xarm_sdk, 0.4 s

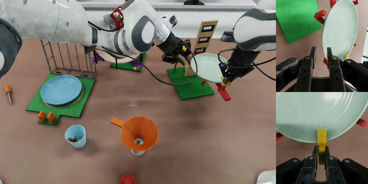R 359 -387 218, 0 2 -100, 3 -100 -2, 10. L 464 -231 231, 5 -69 -72, -3 -72 69, 20. Camera -134 6 728, 65 -4 -76, -2 -100 3
right.set_servo_cartesian([358.7, -386.7, 217.9, -178.7, -0.1, 1.6])
right.set_gripper_position(102)
left.set_servo_cartesian([464.5, -230.7, 230.7, 136.0, -2.9, 0.7])
left.set_gripper_position(201)

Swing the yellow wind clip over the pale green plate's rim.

right.set_servo_cartesian([358.7, -386.9, 217.0, -180.2, 0.1, 12.1])
right.set_gripper_position(4)
left.set_gripper_position(196)
